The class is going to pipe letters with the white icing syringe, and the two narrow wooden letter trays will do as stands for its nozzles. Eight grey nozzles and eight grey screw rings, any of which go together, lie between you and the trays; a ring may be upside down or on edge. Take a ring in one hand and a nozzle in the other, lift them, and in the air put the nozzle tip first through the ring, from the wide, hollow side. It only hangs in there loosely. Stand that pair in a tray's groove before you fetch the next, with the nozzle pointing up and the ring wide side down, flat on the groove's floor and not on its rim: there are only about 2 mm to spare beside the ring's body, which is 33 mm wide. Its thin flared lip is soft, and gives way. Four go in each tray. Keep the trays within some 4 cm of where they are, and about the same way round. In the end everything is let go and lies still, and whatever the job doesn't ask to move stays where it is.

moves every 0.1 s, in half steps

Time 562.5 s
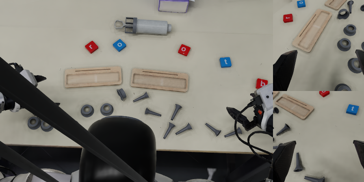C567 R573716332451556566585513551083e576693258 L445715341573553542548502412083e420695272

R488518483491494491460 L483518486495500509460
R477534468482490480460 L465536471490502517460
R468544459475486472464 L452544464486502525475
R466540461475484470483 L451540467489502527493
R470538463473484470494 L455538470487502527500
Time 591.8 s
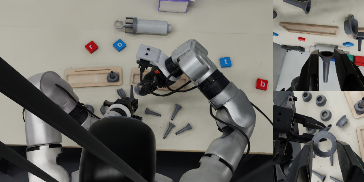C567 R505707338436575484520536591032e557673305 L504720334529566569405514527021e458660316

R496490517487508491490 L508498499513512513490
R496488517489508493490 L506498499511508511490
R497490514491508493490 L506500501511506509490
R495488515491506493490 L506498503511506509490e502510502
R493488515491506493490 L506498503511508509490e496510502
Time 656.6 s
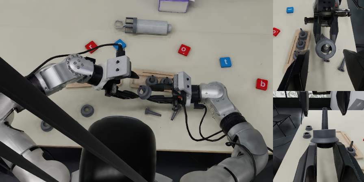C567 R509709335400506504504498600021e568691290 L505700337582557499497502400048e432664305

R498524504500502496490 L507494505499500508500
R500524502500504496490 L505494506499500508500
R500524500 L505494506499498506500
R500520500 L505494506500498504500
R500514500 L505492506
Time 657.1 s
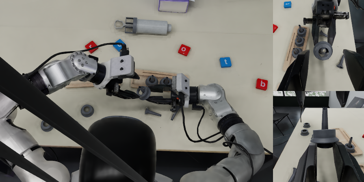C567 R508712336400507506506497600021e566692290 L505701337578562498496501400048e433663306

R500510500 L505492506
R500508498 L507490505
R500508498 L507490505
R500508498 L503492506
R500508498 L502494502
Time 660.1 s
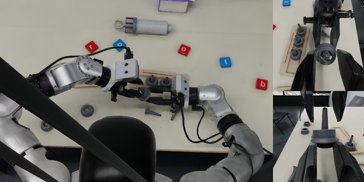C567 R508713335400508505505498600021e566693290 L508706337579561498497501400029e435666308

L500500498500500500472
L500500500500500500486
hold
hold
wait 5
R500500500500500498530
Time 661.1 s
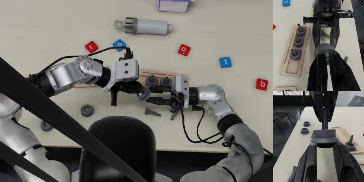C567 R508713335400508506505498600025e566693290 L508706337579561498497501400006e435666308

R500500500500500498530
R500502500500500498520
hold
hold
hold
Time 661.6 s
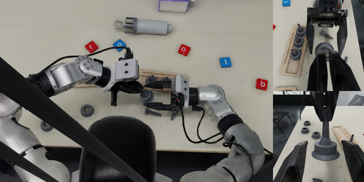C567 R508713335401509505505498600049e567692290 L508706337579562498497501400006e436666308

hold
R528496499 L499506510500500504496
R558494498 L500512520499500508496
R556498501504498496500 L498526546500496518496
R538504502509496489500 L496536567500494524496
R524510502511494485500 L493540573501492526496
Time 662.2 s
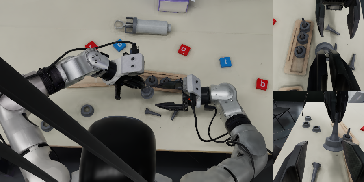C567 R517714335401513503503495600049e568691290 L509711344573569497496499400006e442667312

R518512500514494481500 L489538575503492526496
R516514500512494481500 L487534572503492526496
R514514499510494483500 L488528565502492524496
R512512501509494485500 L486522558502492520496
R510510499509494485500 L486520546504492518496
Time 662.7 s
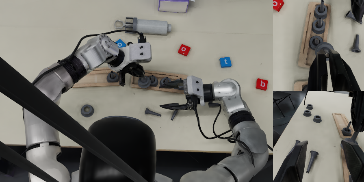C567 R519716335403524501498488599049e568690291 L509718355562579498499498400006e454669316

R510510499509496487500 L487518535504494516496
R508510499507496489500 L490516525503496514496
R508506501505498491500 L490512523503496512496
R508506501505498491500 L492510521503496512496
R506506499503496492500 L492510519503496512496
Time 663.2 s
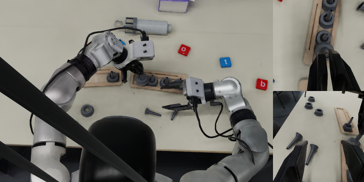C567 R521718335405533499493483598049e568689291 L509723359554584499502498400006e462671317

R506504501505498491500 L490510519503496512496
R506504501503498494500 L490508517503498510496
R504504500 L489504515503498508496
L489502511503498506496
L491502507
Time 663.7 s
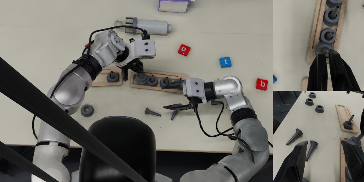C567 R521719335407536499491482598049e568688291 L509724361551586500503498400006e466673317

L492500505
L492500505
L492500505
L494500505
L498498504
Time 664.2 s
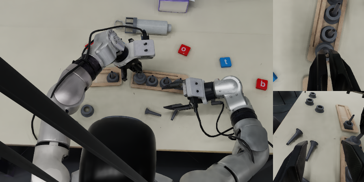C567 R522719335407536498491481598049e568688292 L508724361550587500503498400006e466673317

hold
hold
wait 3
L500512498
L498524498
L498530498
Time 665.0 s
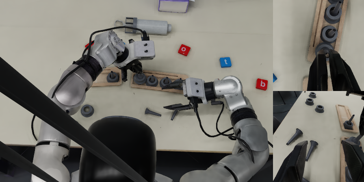C567 R521719335407536498491481598049e568688292 L508726361550587500503499400006e466673317

L498528498
L496518500
L495512494
L497510488
L496510480
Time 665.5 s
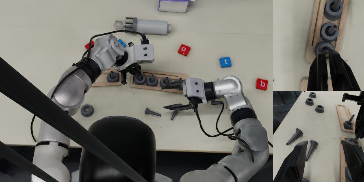C567 R522719335407536498491481598049e568688292 L507729361549587501502500400006e465675317

L499512486
L503512492
L506510495
L504506498
L502504496
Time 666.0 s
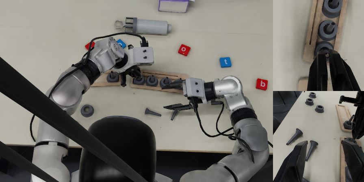C567 R521719335407536498491481598049e568688292 L507730360549587501502500400006e464675317

L502504496
L502504496
hold
hold
hold
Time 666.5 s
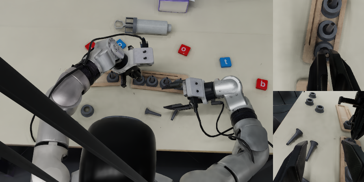C567 R521719335407536498491481598049e568688292 L507731359549587501503499400006e464675317

hold
hold
R508508501509496485484 L500498500500500500539
R516516500515490472484 L500498500500500500539
R522524498520486462491 L500492500500500502528
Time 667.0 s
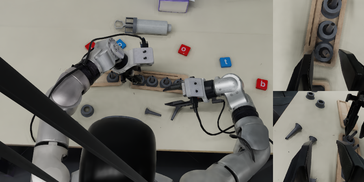C567 R523720335411545498486477596035e568686292 L507731359550587500503499400039e463675317

R522528498522486462500 L500484500500500502509
R522528498522486460500 L494478497
R520526498522484460500 L489474495
R520524498522484460500 L480476484500506500500
R520524498522486460500 L474480478500510500500
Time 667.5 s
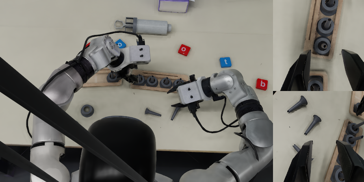C567 R527725335427569499468467589034e569681293 L504726358549587500503499400043e459671316

R520524498520484460500 L463492467500512502500
R520522498518482460500 L456502460500516502500
R518520498512476463500 L450508457502518504500
R520518498508472463500 L447514453502518504500
R518518498504470463500 L443516453500518504500
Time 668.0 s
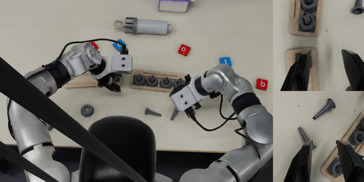C567 R530729335449586497443469577034e569677295 L491727351548588496495499400043e445668313

R520518498502470464500 L443516453500518504500
R520516500502470464500 L445516453500520504500
R520514500502470462500 L443516453502520504500
R520512500502472464500 L448514457502518502500
R516508500501476470500 L456512462500516502500
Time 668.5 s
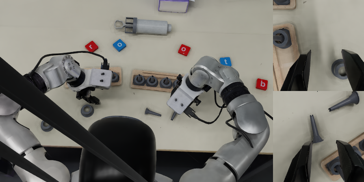C567 R533731334474596489421486560034e564675300 L478729342545589493485499401043e434667307

R514508501502482476500 L465510469500514502500
R510504501502490484500 L480508480500510502500e483510486
R510504501503490486500 L482508484500508502500e485510487
R506502501501490488500 L485504487502508502500
R506500501501490488500 L483500492504506502500
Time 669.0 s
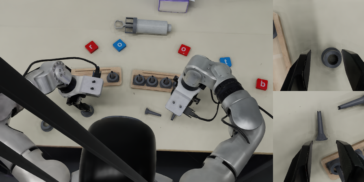C567 R534732334486598488415494552034e562675302 L472731338544589490480499402043e430667304

R506500501501492490500 L487502489502506500500
R506502501503492490500 L487504487500506500500
R502502502503492490500 L487504487500506500500
R502500502501492490500 L487506487500506502500
R502500504501494492500 L489506489
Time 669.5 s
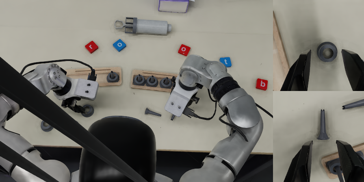C567 R534733334493599488412499547034e561674302 L469731336544589490478500403043e428667302

R504500504501496494500 L491504491
R506500503 L495504494
R504500504 L498504496
R502500504 L500504496
R502500504 L502504496
